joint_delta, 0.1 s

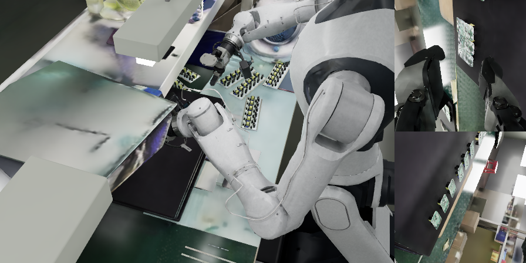R joints -58 -25 46 -94 -133 -1 -46, 420 -180 182, 29 88 -38, 12 36 93, 119. L joints 67 -69 -54 -107 126 -38 -51, 521 143 170, 83 -4 -56, -56 0 -83, 30. Camera 90 878 1044, 23 -66 -72, -94 -33 0

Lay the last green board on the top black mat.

done
